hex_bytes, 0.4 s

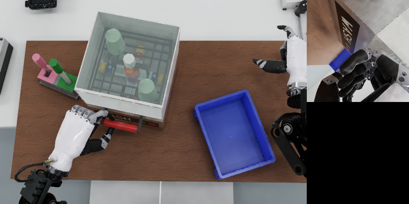R 271 848 381, -65 39 65, 57 -33 76, 92, tips -57 91 190, -56 196 199, -63 120 151, -83 124 141, -103 129 132. L -121 827 172, 89 37 28, 4 -67 74, 15, tips 36 118 188, 39 171 198, 43 127 147, 64 131 139, 85 135 132. Camera 976, -3 96 26, 100 3 0

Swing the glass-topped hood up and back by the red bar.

80080080080080080000080080080080080080080080080080080080080080080068B94B7308157F87F9BB17FF7EA802800820804800800800800800800800800800
